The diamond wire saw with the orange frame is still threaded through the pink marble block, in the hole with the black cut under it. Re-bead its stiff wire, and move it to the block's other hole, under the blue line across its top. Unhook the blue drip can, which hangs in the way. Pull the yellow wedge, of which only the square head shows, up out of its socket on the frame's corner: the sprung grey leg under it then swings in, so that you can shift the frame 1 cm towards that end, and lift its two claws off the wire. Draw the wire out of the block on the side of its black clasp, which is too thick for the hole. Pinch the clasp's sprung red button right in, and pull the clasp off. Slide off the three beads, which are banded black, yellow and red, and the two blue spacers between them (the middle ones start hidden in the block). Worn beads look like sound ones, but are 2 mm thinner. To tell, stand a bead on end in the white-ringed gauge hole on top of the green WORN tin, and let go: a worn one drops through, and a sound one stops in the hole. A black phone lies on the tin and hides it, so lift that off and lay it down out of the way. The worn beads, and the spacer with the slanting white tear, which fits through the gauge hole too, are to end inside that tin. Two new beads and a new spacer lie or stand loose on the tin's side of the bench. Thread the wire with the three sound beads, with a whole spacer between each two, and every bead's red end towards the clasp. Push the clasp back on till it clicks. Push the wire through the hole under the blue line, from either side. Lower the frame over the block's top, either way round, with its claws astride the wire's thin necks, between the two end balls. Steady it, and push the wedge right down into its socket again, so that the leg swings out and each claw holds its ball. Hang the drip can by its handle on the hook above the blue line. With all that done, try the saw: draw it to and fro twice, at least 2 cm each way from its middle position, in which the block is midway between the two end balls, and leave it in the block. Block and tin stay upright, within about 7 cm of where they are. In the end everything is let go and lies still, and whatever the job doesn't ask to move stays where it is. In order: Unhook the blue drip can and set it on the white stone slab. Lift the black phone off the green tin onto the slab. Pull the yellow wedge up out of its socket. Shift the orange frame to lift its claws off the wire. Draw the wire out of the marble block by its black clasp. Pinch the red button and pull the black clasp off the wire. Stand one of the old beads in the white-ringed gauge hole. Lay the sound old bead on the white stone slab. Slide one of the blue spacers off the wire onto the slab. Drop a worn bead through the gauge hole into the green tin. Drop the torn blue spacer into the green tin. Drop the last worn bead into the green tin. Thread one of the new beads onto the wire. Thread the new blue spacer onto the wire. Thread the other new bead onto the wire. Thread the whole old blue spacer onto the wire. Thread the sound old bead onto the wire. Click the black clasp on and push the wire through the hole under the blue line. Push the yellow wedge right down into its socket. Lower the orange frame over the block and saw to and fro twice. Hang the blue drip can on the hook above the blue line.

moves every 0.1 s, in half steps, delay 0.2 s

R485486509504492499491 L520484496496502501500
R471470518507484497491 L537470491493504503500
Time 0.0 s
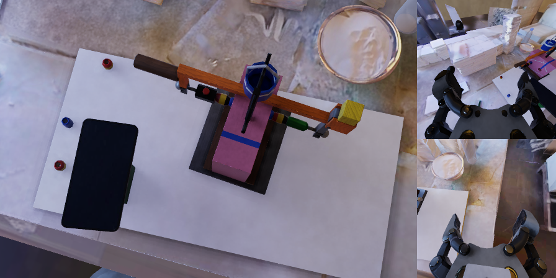C579 R607680274509560579599500489121e559670164 L415636322567523571573501431121e398661215

R449446530513472493478 L572448480485508507500e429458499
R430430540515462493482 L593436474477510508500e403438512
R419424544517454491475 L611438463474514513500
R413424547519450490484 L614440458472512513500
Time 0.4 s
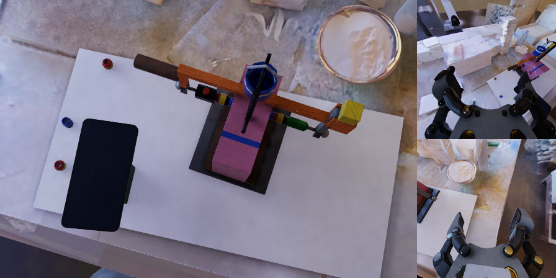C579 R599673278498555584600498504102e561670165 L425628319568530567571494430121e390656217

R407434544515448491478 L619446449470512512500e411394578
R402440543512446490486e576468535 L619454443466512513500e410364586
R398448542510444490479e581460540 L614484434459508518500
R395460538508442488486 L613496428456506516500
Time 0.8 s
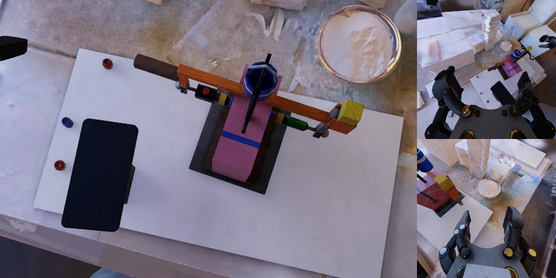C579 R579659287468545583591491540073e571667172 L448616310570548553567480429121e373638230

R391470535504442491477 L601526420452506517500
R386474532500442492484e556446583 L586550419449502522500
R384484530495444495482e552438590 L564576419448498524500e518282529
R387494525491446496489 L541598425450494528500
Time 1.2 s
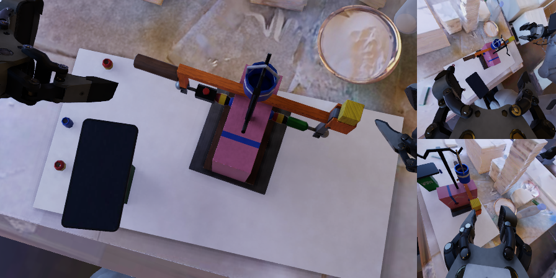C579 R555651294438544565566484574046e583659184 L472617294567569528567461436121e365604247

R402494522486460501494 L519618429453494531495
R412488521483474507500 L504626434455492533495
R440488515485488507500e511458547 L481628444460490534500
R461488511487496507500e517464527 L467630453464488537500
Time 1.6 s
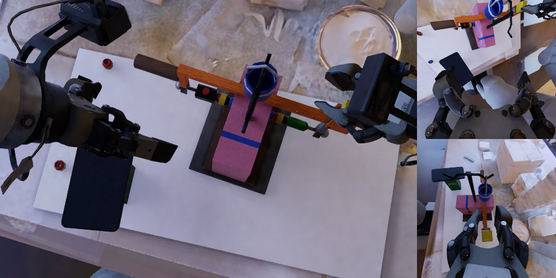C579 R534650298420548537538491592032e589649201 L480636279552585503577455455118e373570254

R491496504492500501500 L447626469474484544500
L431622480479484549500
L426598494487482547500
L426580506494482546500
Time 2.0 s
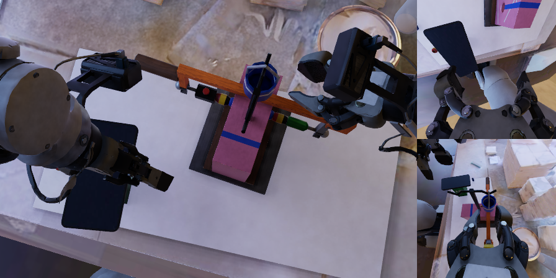C579 R527648299417547531535499594032e590644207 L472661271527595487592471473117e387563266

Re512486500 L447550508498488531500
Re514484499 L465530507500492520500e553476512
R504502501 L483514505500496510500e542474504
L491504506
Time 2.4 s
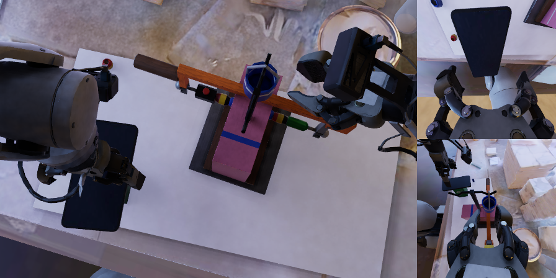C579 R526647299417546531535500594032e591643207 L460675271502599484599495485117e398562273

hold
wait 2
R485508509 L501524504
R468516516 L503546507
R460516514 L501550504
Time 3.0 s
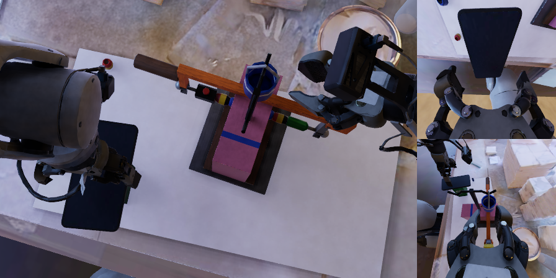C579 R527648300418547531535499594032e592642207 L459677272499599484599498485117e403560274

R463514511500496502500 L502544502e534512520
R479508506500498502467 L502524500500500500460e526500509
R490502502500498500467 L494508499500500502460
R498500500500500500481e504494501 L498502500500500500471
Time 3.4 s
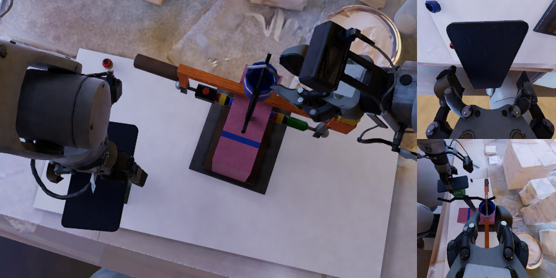C579 R521651303417547531535499594026e588644210 L459686273500599484599498485110e408563278

L500500500500500500484
L500500500500500500484
L500500500500500500484
hold
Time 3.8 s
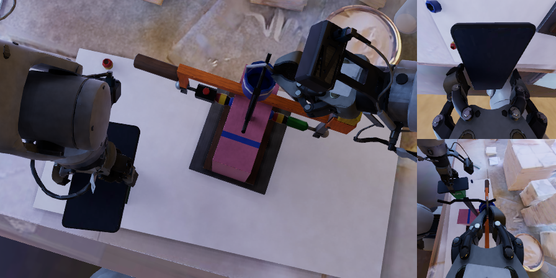C579 R520651303417546531534499594004e588643211 L459686273499599484599498486091e409563279

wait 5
R500482502 L500490500
R501462506 L500480500
R506458523 L500472500
R514470540 L500470498
R512484541 L500474500e507470482
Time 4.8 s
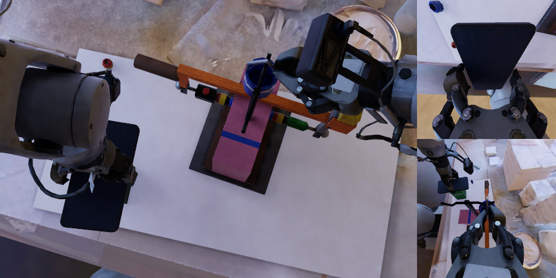C579 R521647304418548531535499594004e589641212 L459684274499599484599499485091e408561277

R507488535 L500480500e511470484
R502492520 L498488500
R497492507 L500496498
R496494501
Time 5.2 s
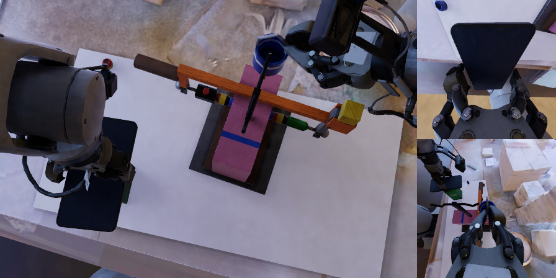C579 R524645311418548531535499594004e587638218 L459679274499599484599498486091e409557275

R496494499
R496494499
R496494501e504492501
R496494501e504492501
R502494500
R502494500
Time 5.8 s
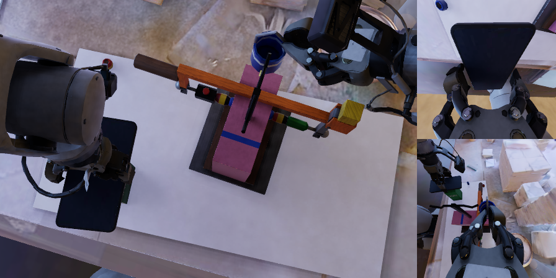C579 R523645312417547531535499594004e587637218 L459679274499599484599498486091e409556274

R500494500
R498494500
R498494500
R498494500
R498494500
R498494500
R498496500
hold
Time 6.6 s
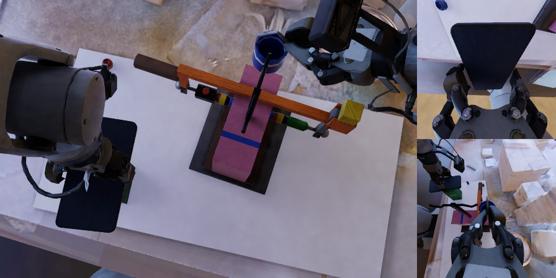C579 R523645312418547531535499594004e587637218 L459679273499599484599498485091e408556274

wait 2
R522504500498510500497 L483482505502490491490
R545512502496520503497 L465466511503482485490
R584534502494532499497 L437452524504470469490
R607550504491542498497 L417444534504464457490
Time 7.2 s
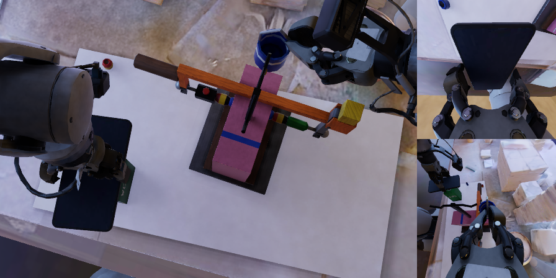C579 R526645312418546535539500592004e588637216 L456677274503599485599495489091e402556270

R612570499493540493497 L418472538497472454490
R604586492494532491497 L423500545495484450490
R591600473497522493497 L417550546491502463490
R579606457499514492497 L420588542489518474490
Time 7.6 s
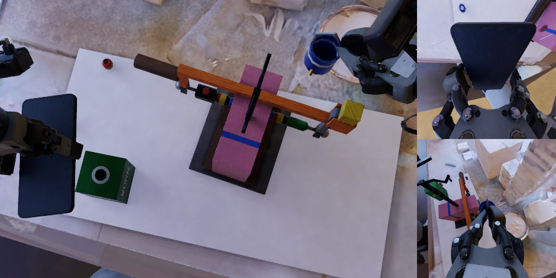C579 R546655313431550553562502579004e594642204 L442669280536592487593465506091e376560250

R568608438499510496497 L430614526492528491490
R562602427502506500497 L434624519499532506490
R555592424502504502497e519498417 L436612506507530527490
R547580428501506504497e519488427 L429602499516522544490e472656446
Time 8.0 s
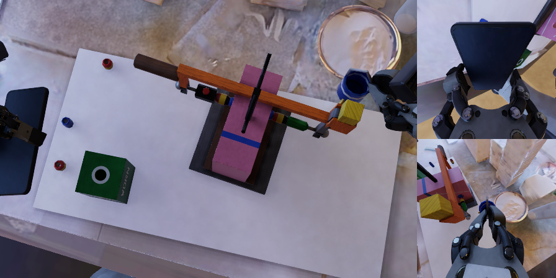C579 R561675305439551560569498572004e596646190 L426687287544586475588453492091e368579251

R535568447 L436568484519516549490e480590457
R520556466 L420564476524512561490e482568457
R508540486 L434552476519506549490e481568455
R505536495 L452542485517504535490e486572456
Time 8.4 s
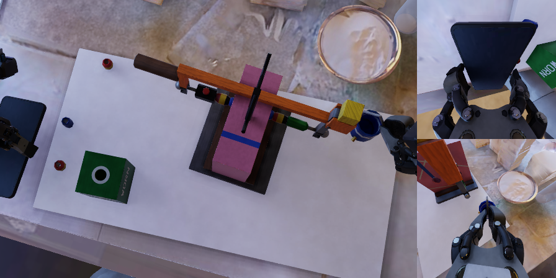C579 R568689294439549562571498570004e598646178 L414703287517596479595478476091e365595251

R498520498500500502529e511486504 L477538486508502519490e487588452
R498508498500500502529e519476503 L496536489e488602445
R505506495497500496521 L498520500500500500517e484598438
R506504497 L494508499500500500517e478596427
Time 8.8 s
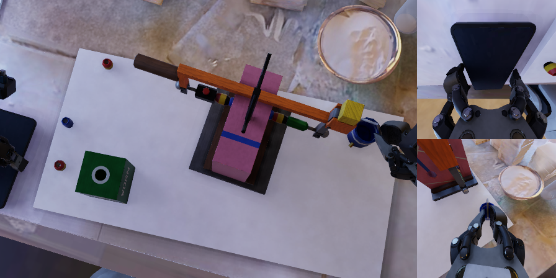C579 R568693293439548563571499570019e598646178 L407711284497599487596500473090e365598251

L496502501500498500513e476596425
L496502499e476596425
L496502501e476596425
L496502501e476596425
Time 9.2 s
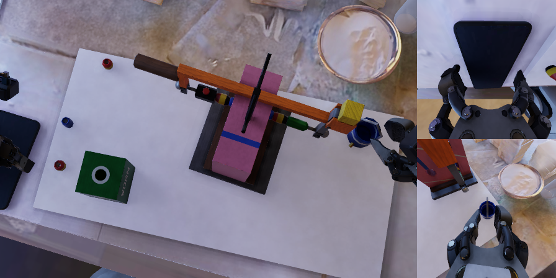C579 R569694293439549563571499570031e600644177 L407713284497599487596499473106e366598252

L494502501e476596425
L496502501e476596425
L496502499e476596425
L496502499e476596425
L496502501e476596425
Le476596425
L496502501e476596425
Le476596425
Le476596425
Le476596425
Le476596425
Le476596425
R510484490 L500476498
R523470479 L500452500
R521462482502498500500 L524426508514486487486
R512460488502496502500 L543410512524470475486
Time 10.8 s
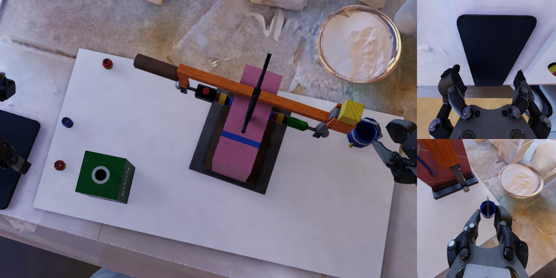C579 R570692291439549562571499570031e601643177 L406710283496599486596500474106e364598249

R489436498505488505509e520468506 L563402512526460465478
R475414507507480505509e520464521 L575400520529454460485e479552370
R454398507507468505512 L588412526527450458480e492568394
R440392505507458507508 L608424531522448455487
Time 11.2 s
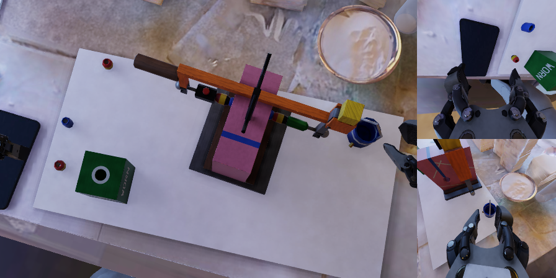C579 R570681289434546559567500574037e604637176 L415693285516599502599485496084e359599231

R441406509508458509505e548322595 L611442536516450456482
R451416501503456506500e532274618 L617458539512450455488
R473424499502464502500e513286612 L624476544506450456483
R494430499502470498500e495304601 L631484547502452457488
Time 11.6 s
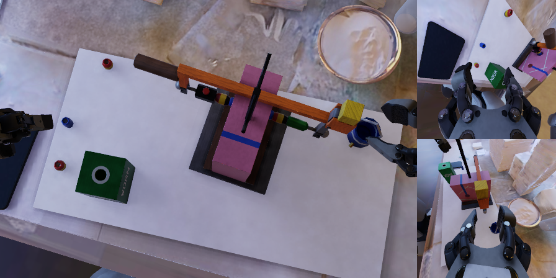C579 R556665290419538544548500588047e609624186 L436679293539588527584454529062e360614218

R520448500501482494500e489340573 L636490552500456457492e567626542
R535466502500492492500e488384545 L637492556498458456500e586624545
R531482504500498490500e490432522 L614496554493462463500
R511496502499498494500 L603490548491468465500
